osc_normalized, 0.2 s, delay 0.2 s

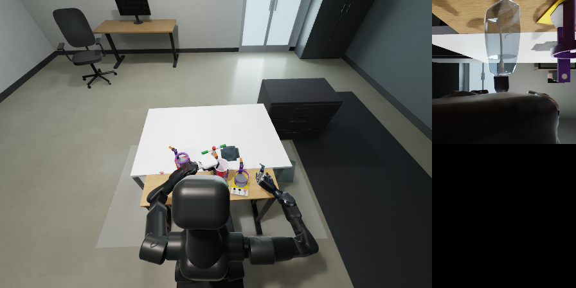R 464 -333 139, 94 1 -34, -1 100 0, 58, tips -55 85 167, -60 158 180, -50 91 113, -69 94 108, -86 95 101. L 475 -24 183, 14 -24 -96, 45 -85 28, 4, tips -4 123 149, -3 154 158, 16 107 102, 27 112 103, 43 113 105. Camera -95 -35 1141, 63 1 -78, 2 -100 0

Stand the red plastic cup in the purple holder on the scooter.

[0.000, 0.000, 0.000, 0.000, 0.000, 0.000, -0.49, 0.000, 0.000, 0.000, 0.000, 0.000, 0.000, 0.000, 0.000, 0.000, 0.000, 0.000, 0.000, 0.000, 0.000, 0.000, -0.008, -0.010, -0.033, 0.003, -0.008, -0.012, 0.04, 0.000, -0.012, 0.004, -0.001, 0.051, 0.011, 0.000, 0.000, 0.000, 0.000, 0.000, 0.000, 0.000, 0.000, 0.000]
